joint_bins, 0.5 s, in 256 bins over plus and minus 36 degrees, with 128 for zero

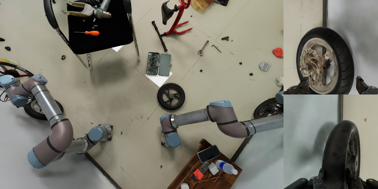R joints 18 -43 37 -98 -109 -37, 305 -1108 287, -25 -32 -92, 54 74 -40, 42. L joints 134 -86 90 -89 -67 -10, 194 823 325, -32 24 -91, -73 55 41, 88. Camera 109 -94 1334, 21 6 -98, 8 -100 -4

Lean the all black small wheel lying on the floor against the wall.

126 130 125 130 132 127 35 128 128 128 128 128 128 255
